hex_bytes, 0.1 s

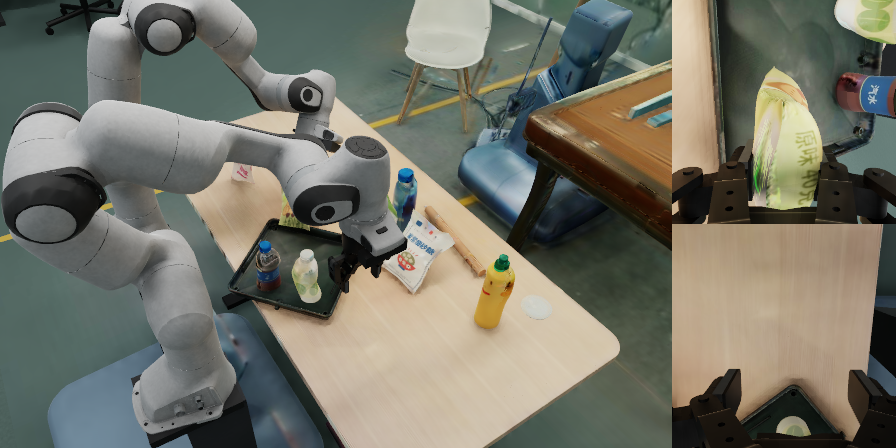R 45 851 731, 0 100 0, -84 0 -53, 66. L -108 987 1156, -21 76 -61, -25 -65 -72, 30. Camera 1121, 0 69 72, 100 0 0

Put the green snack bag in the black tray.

8008008008008008003A180F8A188B800800800A72
